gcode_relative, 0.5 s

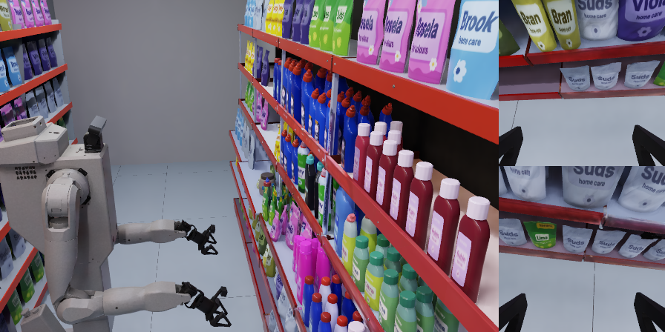R 591 -280 -415, 76 -6 -65, 4 -99 13, 90. L 595 276 -401, 78 6 -62, -3 -99 -15, 89. Base. Camera 441 -1776 811, 15 93 -34, 99 -16 0

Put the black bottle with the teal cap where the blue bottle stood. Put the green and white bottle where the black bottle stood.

T1 G91 G1 X0.0 Y0.0 Z0.0 A0.0 B0.0 C0.0 S89.2
M100 (base) 24.2 -6.5 -0.2
